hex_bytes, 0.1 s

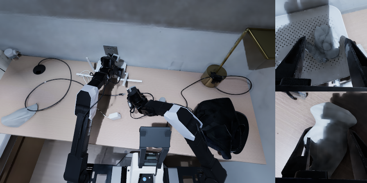R -16 881 381, -26 75 61, 92 0 39, 48. L -119 841 589, 28 64 71, 93 1 -37, 51. Camera 902, 1 90 44, 100 -1 0

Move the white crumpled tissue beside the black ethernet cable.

7F77FE7FC7FC8038075218327FE7DD800800800847
